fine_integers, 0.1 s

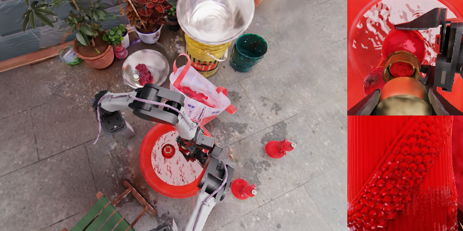R 268 45 150, -38 84 -38, -91 -41 1, 80. L 263 39 262, -1 0 -100, 37 -93 0, 47. Camera 137 -59 1167, 14 28 -95, 89 -46 0
26817,4484,15036,-18472,12077,12473,8023,26309,3915,26203,-30834,-5947,138,4660

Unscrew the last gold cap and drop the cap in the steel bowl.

26808,4479,15033,-18469,12084,12475,3876,26456,4033,26103,-30748,-5992,-56,185
